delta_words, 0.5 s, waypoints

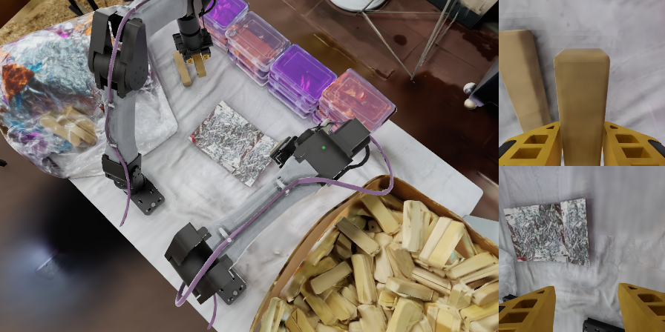R 89 686 198, -17 93 33, 70 35 -63, 46. L -160 837 570, -1 100 -2, 96 2 29, 25. Camera 893, 0 96 26, 100 0 0

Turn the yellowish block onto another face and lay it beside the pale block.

R right 8 down 10 near 31 tipnear 5 ccw 4 tipleft 3 open 1 L left 4 up 2 away 5 ccw 2 close 10
